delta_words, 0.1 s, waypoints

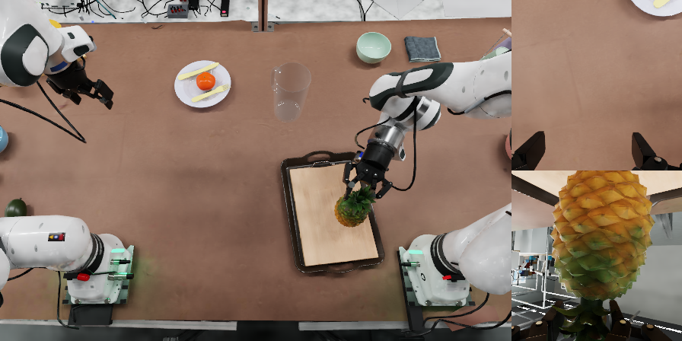R 265 824 220, -48 18 -86, 88 7 -47, 50. L -456 709 470, 0 100 0, 99 0 -17, 89. Camera 1026, -1 93 36, 100 2 0

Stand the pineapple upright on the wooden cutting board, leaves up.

R left 14 away 11 tipaway 2 cw 2 tipleft 4 close 38 L right 0 tipaway 0 open 1
